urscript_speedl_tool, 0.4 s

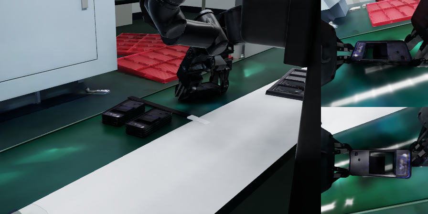R 228 493 1512, 1 100 1, -54 0 84, 43. L 72 485 1406, -30 85 44, 46 53 -71, 12. Camera 502, 0 35 94, 100 0 0

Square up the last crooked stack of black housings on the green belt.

speedl(in_tool([-0.024, 0.003, 0.009, 0.00, 0.01, -0.01]), a=5) # right
rq_move(56) # right
speedl(in_tool([-0.041, -0.012, 0.003, -0.01, 0.00, 0.00]), a=5) # left
rq_move(227) # left
